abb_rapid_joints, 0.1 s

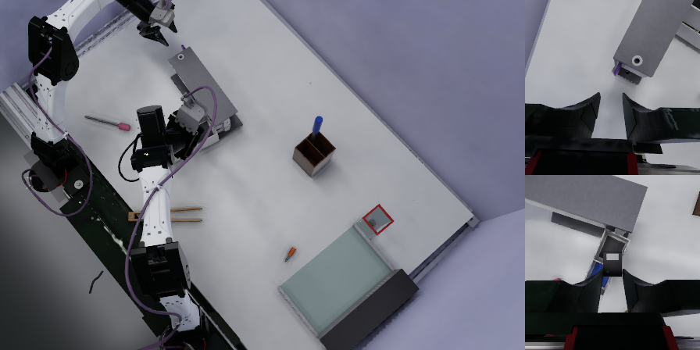R joints 57 115 97 -38 28 38, 311 78 124, 66 17 -74, 21 -98 -4, 36. L joints 20 130 117 -74 50 87, 462 352 112, 29 -71 -64, -93 -36 -3, 42. Camera 199 -348 1356, 15 18 -97, 75 -66 0
T_ROB_R: MoveAbsJ [57.2,114.7,96.7,-38.1,27.7,37.7], vmax, fine, tool0;
T_ROB_R: g_MoveTo 35.6;
T_ROB_L: MoveAbsJ [19.6,129.8,117.3,-73.8,50.0,87.1], vmax, fine, tool0;
T_ROB_L: g_MoveTo 42.5;

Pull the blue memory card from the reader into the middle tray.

T_ROB_R: MoveAbsJ [58.5,123.2,109.1,-49.7,38.4,51.7], vmax, fine, tool0;
T_ROB_R: g_MoveTo 23.0;
T_ROB_L: MoveAbsJ [19.8,131.2,119.8,-77.1,53.0,87.1], vmax, fine, tool0;
T_ROB_L: g_MoveTo 43.2;
